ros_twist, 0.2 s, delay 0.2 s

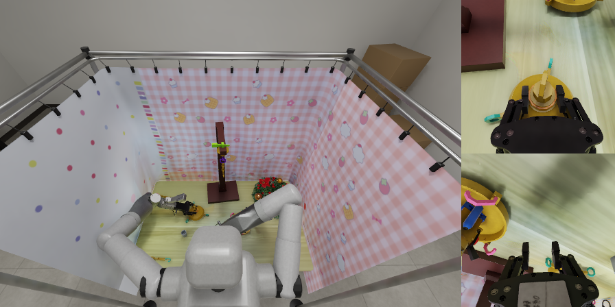R 275 -1 102, 31 5 -95, -55 82 -13, 30. L 439 197 62, 5 -87 -50, -100 -5 -1, 36. Camera -113 -31 1173, 69 0 -72, 0 -100 1

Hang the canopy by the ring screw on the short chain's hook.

right_twist: {linear: {x: 0.000, y: 0.000, z: 0.000}, angular: {x: 0.00, y: 0.00, z: 0.00}}
right_gripper: {position: 0.031}
left_twist: {linear: {x: -0.012, y: 0.011, z: 0.141}, angular: {x: 0.05, y: 0.05, z: 0.00}}
left_gripper: {position: 0.023}
